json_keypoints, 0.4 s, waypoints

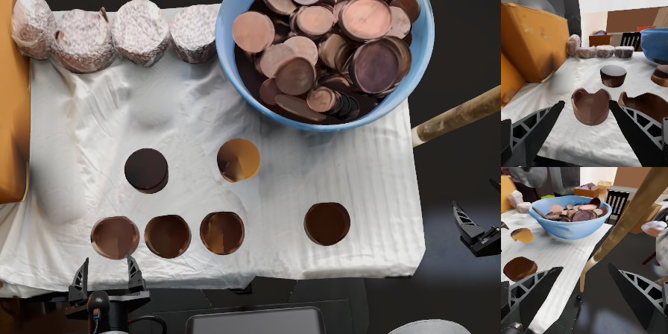R 264 -408 180, 77 29 -57, 38 -92 4, 82. L 202 271 76, 89 16 -43, 16 -99 -4, 79. Camera 109 0 1067, 25 -2 -97, -6 -100 0
{"right": {"points": [171.3, -442.8, 248.1, 244.3, -360.5, 178.0, 283.0, -455.0, 181.9]}, "left": {"points": [95.5, 251.9, 127.7, 210.2, 222.2, 74.6, 194.5, 319.8, 78.4]}}

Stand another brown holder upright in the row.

{"left": {"points": [113.0, 320.4, 148.4, 233.0, 283.1, 115.5, 230.2, 376.5, 149.4]}}
